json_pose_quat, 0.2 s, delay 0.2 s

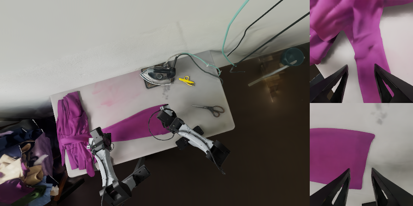R 204 -185 63, 26 -3 -96, -24 -97 -4, 49. L 316 223 74, 11 13 -99, 83 -56 2, 61. Camera 228 -102 1236, 9 -7 -99, -59 -80 0
{"right": {"position": [0.204, -0.185, 0.063], "rotation": [0.002, -0.983, 0.125, -0.133], "gripper": 0.049}, "left": {"position": [0.316, 0.223, 0.074], "rotation": [0.030, -0.879, -0.470, -0.079], "gripper": 0.061}}

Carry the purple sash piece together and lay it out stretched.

{"right": {"position": [0.205, -0.190, 0.062], "rotation": [-0.032, -0.971, 0.171, -0.163], "gripper": 0.050}, "left": {"position": [0.312, 0.224, 0.062], "rotation": [0.045, -0.868, -0.490, -0.066], "gripper": 0.060}}
